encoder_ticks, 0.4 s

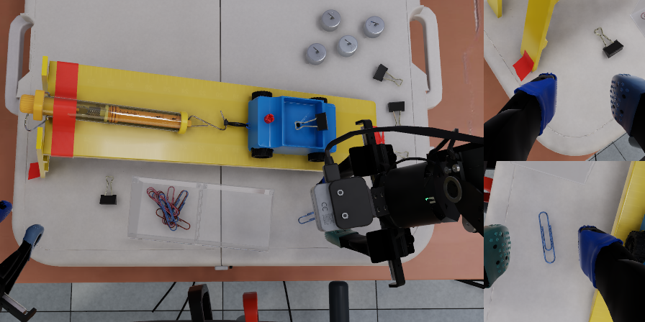R joints 48 45 -89 62 1 44 31, 240 -119 65, -8 58 -81, 98 18 3, 41. L joints 19 -46 10 89 -27 -24 -1, 222 217 94, 61 -41 -68, -56 -83 0, 37. Camera 204 -35 638, 16 3 -99, 1 -100 -2
2592,2561,1036,2754,2059,2543,2405,41,2268,1529,2165,3064,1739,1777,2041,37

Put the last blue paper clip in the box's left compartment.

2585,2474,1032,2594,1920,2543,2563,41,2268,1529,2165,3064,1739,1777,2041,37
